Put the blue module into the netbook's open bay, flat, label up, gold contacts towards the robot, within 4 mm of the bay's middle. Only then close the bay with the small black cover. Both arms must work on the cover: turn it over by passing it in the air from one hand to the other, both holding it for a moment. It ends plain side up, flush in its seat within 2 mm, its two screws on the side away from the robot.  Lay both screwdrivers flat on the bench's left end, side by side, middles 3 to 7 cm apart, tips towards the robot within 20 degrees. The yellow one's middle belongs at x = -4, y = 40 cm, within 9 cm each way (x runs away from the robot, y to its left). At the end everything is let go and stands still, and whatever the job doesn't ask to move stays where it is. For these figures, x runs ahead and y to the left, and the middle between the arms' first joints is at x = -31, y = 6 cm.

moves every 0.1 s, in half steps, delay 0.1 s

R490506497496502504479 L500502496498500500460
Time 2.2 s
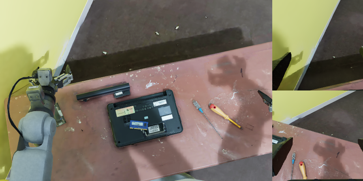C576 R597735319456556570585501553101e591713187 L424777347497559580600498506101e422728194

R478512495492504506479 L500506492494498500460
R452528489485506511484e503480472 L501510484490496497462
R433540482477508517495e502476468 L503510478486494495481e488496501
R405558471467510520500 L502516468480492495492e486496503
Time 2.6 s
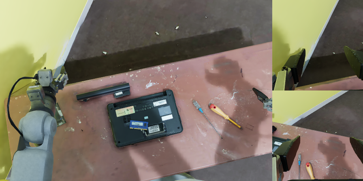C576 R589740317454560566587514547080e593709184 L424780343495565576600496509055e420727195

R389560472465512520500 L502518462476492495500
R377564471463510518500e654336466 L506522456472490493500
R370588451451506511500e676328511 L503526448466492496500e369440549
R357602438448506507500e647374562 L505530444462492496500e387440558
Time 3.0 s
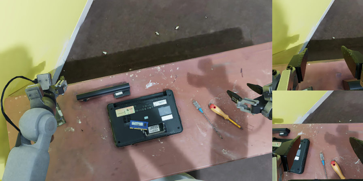C576 R570750315453567557588534533080e607695183 L424786332494581559598493519053e408722199

R355598438450506503500e609432596 L505530444464492496500
R359586442454506498500e574490616 L505530444464490494500
R366572455460504492500 L501534442462488494500e457468554
R369562469467504486500 L495532446462488494500e465472554
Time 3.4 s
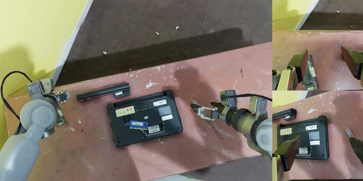C576 R545769304459584535591539513080e622689201 L426793319496594534596494529053e395714209

R369558475469504482500e457622628 L495532446464488494500
R365556475471506478500e413642626 L494530454470490496500
R369560477471508472500 L500528460472490495500e488486537
R371560477474508471500 L502522468478492495500e482480537
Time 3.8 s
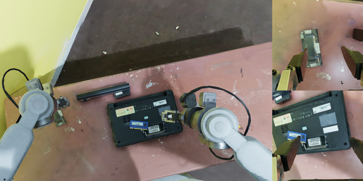C576 R522783298478596517597523498080e611711227 L427799308499599510593497538053e392711217

R383558482478508471500e402556687 L491516476482494499500
R411552485483508475500e473478743 L493512482488496499500
R456548500490504469500e479444739 L499508490492498500500e481478523
R482534507497500480500 L500504494e475470525
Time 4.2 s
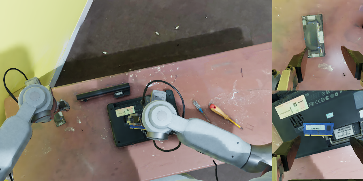C576 R502793293496600502599505488080e594720255 L427801304501600501591499541053e389709221

R493520512501498490500 L492500500
R500512502e497490524
Re501488520 Le492490506
R502498506 Le492490506
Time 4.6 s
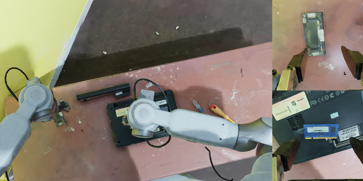C576 R501795294500600503599500489080e591717269 L426802304500600500591500541053e387706224

hold
hold
hold
R500506500
R498514500
